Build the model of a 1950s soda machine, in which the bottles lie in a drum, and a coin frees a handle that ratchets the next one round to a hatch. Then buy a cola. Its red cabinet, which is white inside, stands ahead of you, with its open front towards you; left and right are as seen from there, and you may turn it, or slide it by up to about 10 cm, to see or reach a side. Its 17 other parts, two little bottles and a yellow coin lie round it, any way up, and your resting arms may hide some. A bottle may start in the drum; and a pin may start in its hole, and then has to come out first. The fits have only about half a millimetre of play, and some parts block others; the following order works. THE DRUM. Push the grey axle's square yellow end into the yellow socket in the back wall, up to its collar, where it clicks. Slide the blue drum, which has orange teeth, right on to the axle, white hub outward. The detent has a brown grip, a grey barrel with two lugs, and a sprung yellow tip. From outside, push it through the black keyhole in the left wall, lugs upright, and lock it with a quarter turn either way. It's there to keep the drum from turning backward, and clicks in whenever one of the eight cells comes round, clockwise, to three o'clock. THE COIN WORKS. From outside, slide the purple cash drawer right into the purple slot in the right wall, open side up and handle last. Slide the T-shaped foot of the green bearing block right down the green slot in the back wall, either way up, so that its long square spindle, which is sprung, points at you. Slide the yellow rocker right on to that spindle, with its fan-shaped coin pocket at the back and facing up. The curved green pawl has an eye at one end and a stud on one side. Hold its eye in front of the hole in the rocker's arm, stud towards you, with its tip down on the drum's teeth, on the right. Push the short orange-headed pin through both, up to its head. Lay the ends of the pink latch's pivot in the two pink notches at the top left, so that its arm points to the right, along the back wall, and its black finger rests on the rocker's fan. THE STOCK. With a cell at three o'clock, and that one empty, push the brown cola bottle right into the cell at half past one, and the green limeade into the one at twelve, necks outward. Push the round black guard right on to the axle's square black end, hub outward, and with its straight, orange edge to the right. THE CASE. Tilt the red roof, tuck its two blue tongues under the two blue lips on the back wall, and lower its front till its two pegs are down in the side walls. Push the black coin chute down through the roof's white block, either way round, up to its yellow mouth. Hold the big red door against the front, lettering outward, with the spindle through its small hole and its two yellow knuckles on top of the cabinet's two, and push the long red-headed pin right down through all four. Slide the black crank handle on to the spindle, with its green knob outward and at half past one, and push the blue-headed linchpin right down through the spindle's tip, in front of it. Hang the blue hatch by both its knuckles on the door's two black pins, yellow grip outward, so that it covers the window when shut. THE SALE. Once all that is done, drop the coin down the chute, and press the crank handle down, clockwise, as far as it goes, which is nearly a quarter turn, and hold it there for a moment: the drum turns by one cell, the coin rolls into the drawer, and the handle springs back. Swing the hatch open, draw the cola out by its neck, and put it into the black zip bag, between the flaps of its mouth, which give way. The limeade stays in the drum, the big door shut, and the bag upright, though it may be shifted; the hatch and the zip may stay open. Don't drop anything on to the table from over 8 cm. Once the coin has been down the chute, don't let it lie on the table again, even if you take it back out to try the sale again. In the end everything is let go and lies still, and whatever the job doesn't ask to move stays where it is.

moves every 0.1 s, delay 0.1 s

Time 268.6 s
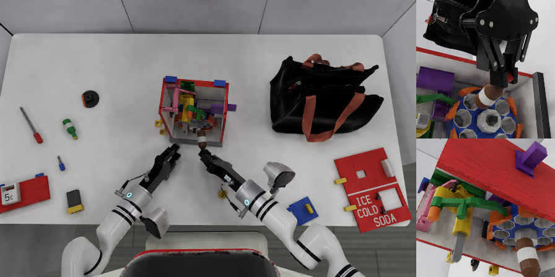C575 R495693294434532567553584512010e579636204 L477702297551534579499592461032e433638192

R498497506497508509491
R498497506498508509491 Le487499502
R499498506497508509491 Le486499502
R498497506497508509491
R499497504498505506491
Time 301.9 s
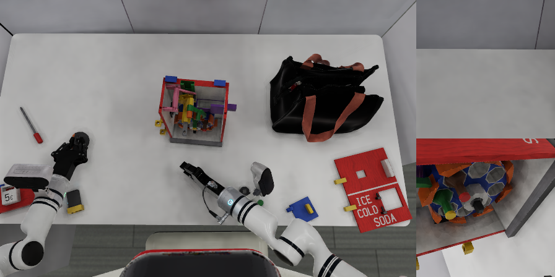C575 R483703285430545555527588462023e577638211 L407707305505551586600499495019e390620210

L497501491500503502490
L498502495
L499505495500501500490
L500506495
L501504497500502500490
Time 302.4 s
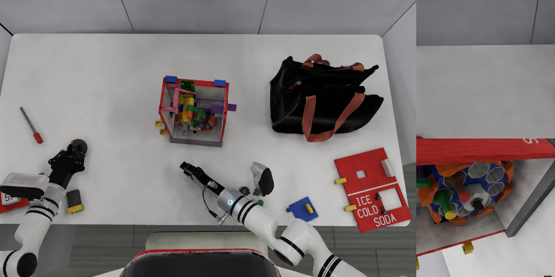C575 R483703285430545555527588462023e577638211 L405709301507551586600500492019e389619210

L501504497
L500504497501502501490e503504499
L501504497
L501502498
hold
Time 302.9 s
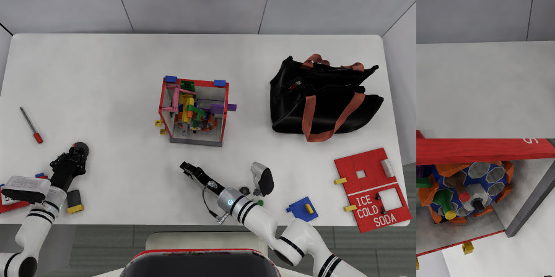C575 R483703285430545555527588462023e577638211 L406711299509550586599500490019e390620210

hold
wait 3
L500501500
L500503500
L500503501
L501503501
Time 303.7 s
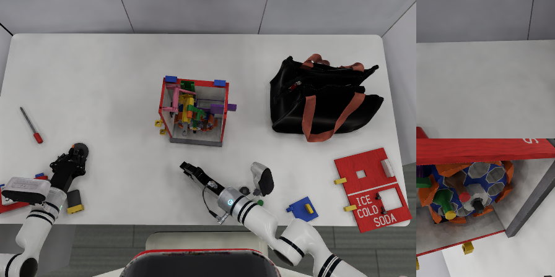C575 R483703285430545555527588462023e577638211 L405712299508550586600500490019e390620210

L501502501
L501503501
L501501501
L502500501
hold
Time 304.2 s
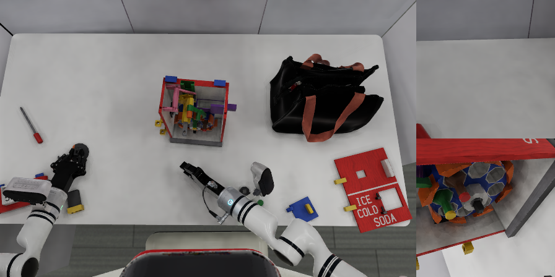C575 R483703285430545555527588462023e577638211 L405713299508550586600500490019e391621211

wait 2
L501500501500501500514
L501500501500501500514
L499500501500500500512
L499500500
hold
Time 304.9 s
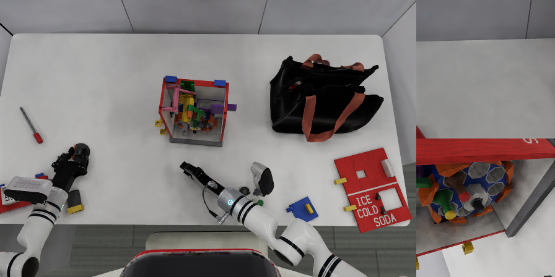C575 R483703285430545555527588462023e577638211 L406713299509550586599500489032e391621211

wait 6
L500495496
L499491491
L498490486498496499500
L499491483496492499500
L502495484494488498500
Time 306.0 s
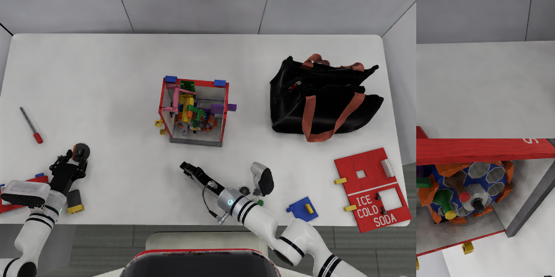C575 R483703285430545555527588462023e577638211 L406709296507551586600500491032e390619206

L503500486492485497500
L507502488492483495505
L510505489492481494505
L510506490493479494506e523518493
L510504492494479495500e522519501
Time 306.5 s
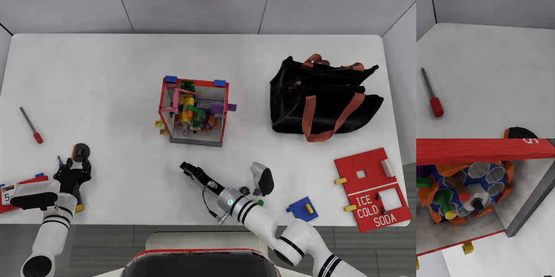C575 R483703285430545555527588462023e577638211 L408708292489560579599500513036e396622193

L511504492494480496500
L512504493495482497500
L510502496497489497500
L509502497498491498500
L505502497497489500500
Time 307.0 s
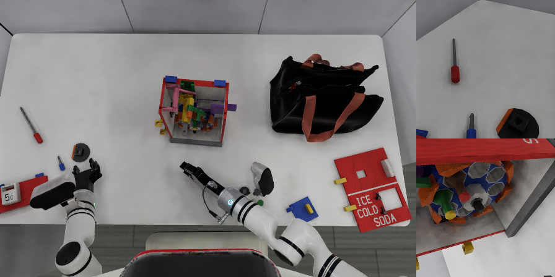C575 R483703285430545555527588462023e577638211 L412709288469568567590498544039e408631195

L509502497497489499500
L507501498498492499500
L506502497499492499500
L506502497498490500500e512509515
L506500498499492500500e507507517
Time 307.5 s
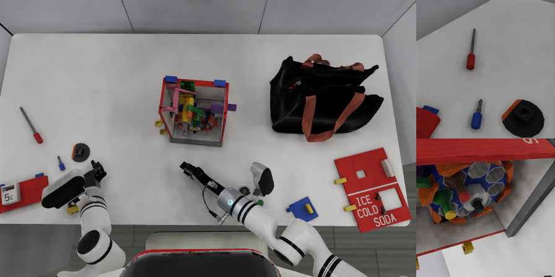C575 R482703285430545555527588462023e577638211 L414710286458570557581500559039e417636198

L506499502
L502501500
L502501499
L502501499
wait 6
L491500511
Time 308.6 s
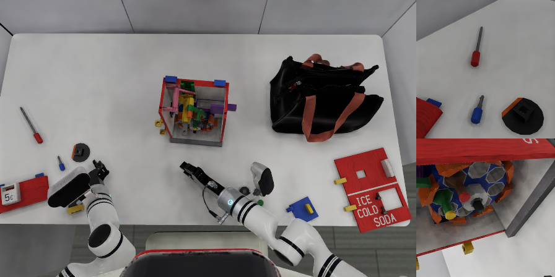C575 R482703285430545555527588462023e577638211 L415710286455570555578500563039e418638203

L484499520
L482497523
L491498514e487497517
L492499511e487497517
L490500512
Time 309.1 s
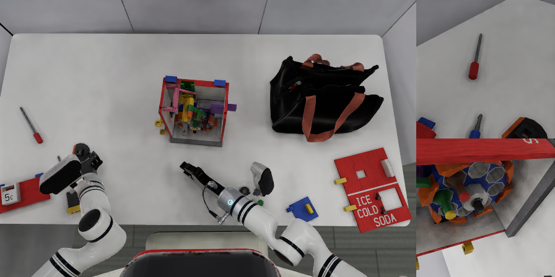C575 R482703285430545555527588462023e577638211 L410710293456571555577499563039e415638208

L490500512
L494500508
L495501506
L495503505499500501500
L495503505e495498510
